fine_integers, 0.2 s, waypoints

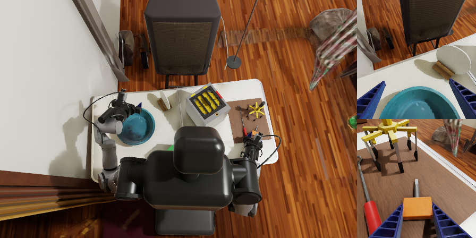R 310 -462 26, 83 -35 -43, -39 -92 0, 44. L 433 314 262, 77 -23 -60, -26 -96 4, 103. Camera -45 28 1403, 31 1 -95, 2 -100 -1
30971,-46220,2646,24410,-4933,15480,4381,43327,31392,26196,26589,-3317,13239,10340

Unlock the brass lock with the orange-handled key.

30855,-46193,3854,24422,-4912,15468,0,43327,31392,26196,26589,-3317,13239,10340
